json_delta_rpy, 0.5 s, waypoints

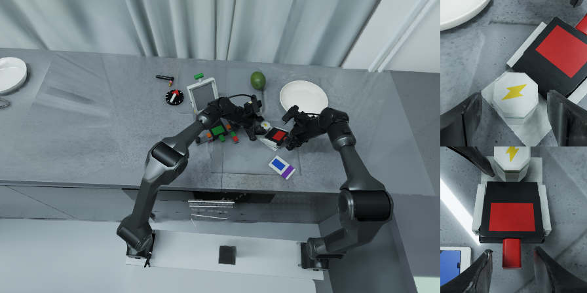R 361 -201 73, 23 31 -92, 81 -59 1, 33. L 422 -106 45, 13 -75 -65, -98 -17 0, 51. Camera -115 28 873, 47 2 -88, 6 -100 1

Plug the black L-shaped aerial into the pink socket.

{"right": {"position": {"x": -2.3, "y": -3.0, "z": 26.2}, "rotation": {"roll": 1.8, "pitch": -6.7, "yaw": 0.2}, "grip": 0.35}, "left": {"position": {"x": -14.2, "y": 30.1, "z": 34.3}, "rotation": {"roll": 0.7, "pitch": 0.0, "yaw": 1.7}, "grip": 0.53}}
